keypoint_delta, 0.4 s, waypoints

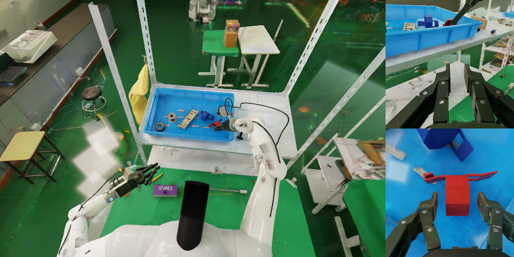R 190 944 825, -23 75 62, 87 -13 48, 56. L -172 968 543, 79 -2 62, 61 -6 -79, 19. Camera 1281, 2 76 65, 100 -3 0

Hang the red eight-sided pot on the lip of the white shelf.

R499507502534493520462503480 L499500499504500497499500504
